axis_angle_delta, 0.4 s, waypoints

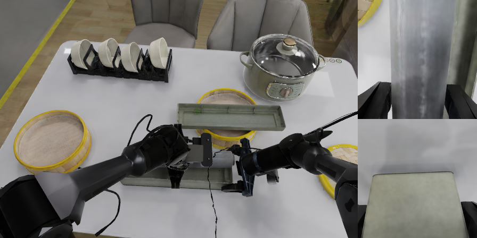R 334 -117 41, 6 63 -77, -100 1 -7, 80. L 341 16 92, 35 -6 -93, -94 -4 -35, 46. Camera 13 -6 734, 59 4 -81, 7 -100 0

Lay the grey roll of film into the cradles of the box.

right position: -0.7 0.0 -0.2; rotation: -0.01 0.27 0.96 1.6; gripper: 3.9
left position: -0.6 0.8 -0.8; rotation: 0.72 0.67 -0.17 3.3; gripper: 0.2
